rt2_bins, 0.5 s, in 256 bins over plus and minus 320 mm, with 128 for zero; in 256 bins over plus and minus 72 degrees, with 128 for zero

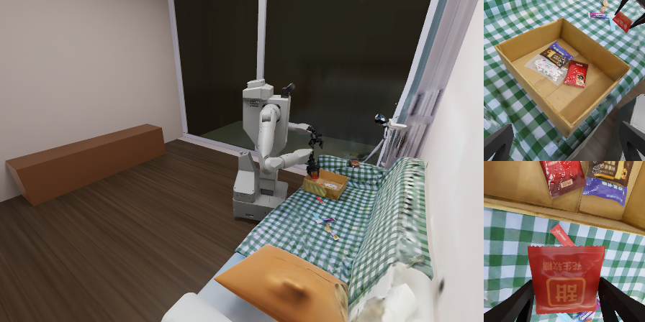R 420 -183 210, 33 7 -94, 94 -9 32, 55. L 427 193 323, 33 -75 -57, -88 -46 9, 89. Base. Camera 311 -1976 1154, -26 86 -43, 96 29 0

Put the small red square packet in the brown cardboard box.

0 140 150 113 129 134 124 115 128 128 128 128 128 128 3 128 128 128
